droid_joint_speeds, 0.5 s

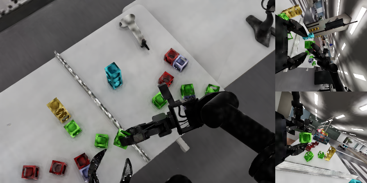R joints 10 -30 5 -99 -59 44 45, 352 -89 165, 35 93 -15, 42 -30 -86, 44. L joints -12 42 -68 -88 9 -34 7, 326 -38 164, 51 -86 -4, -84 -49 -24, 73. Camera 153 16 1167, 28 -23 -93, -64 -77 0

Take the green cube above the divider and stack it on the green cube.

[0.00, 0.00, 0.00, 0.00, 0.00, 0.00, 0.00, 1.00, -0.11, -0.24, -0.01, 0.16, 0.01, 0.09, -0.06, 0.43]
